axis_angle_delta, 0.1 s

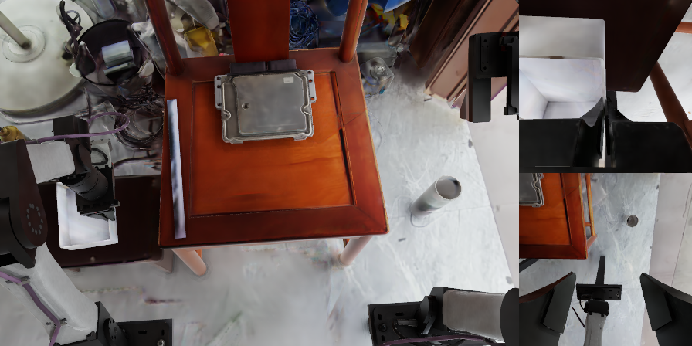R 268 -319 733, 46 1 -89, 0 -100 -1, 87. L 263 325 342, 1 0 -100, 10 -99 0, 2. Camera 13 3 1274, 32 0 -95, -7 -100 -2

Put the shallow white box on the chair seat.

left position: 0.0 0.0 0.4; rotation: -0.32 0.95 0.00 0.2; gripper: 0.0
